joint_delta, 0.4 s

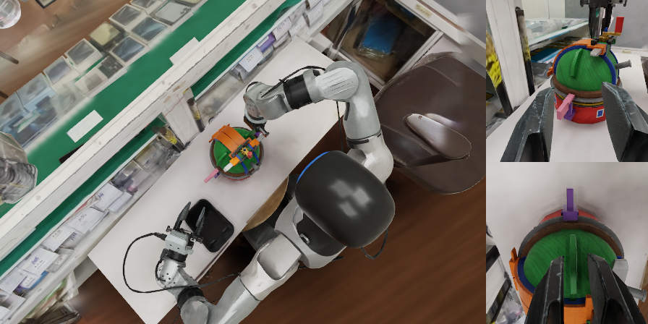R joints -128 -40 114 -3 -107 -50 -45, 273 -64 153, 1 0 -100, -100 0 -1, 16. L joints 3 86 -42 7 -94 -55 -72, 213 201 157, 45 -89 5, -89 -45 0, 33. Camera 82 155 919, 18 -16 -97, -67 -74 0

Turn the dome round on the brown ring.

R538509499503500514532499 L500500500500500500500499
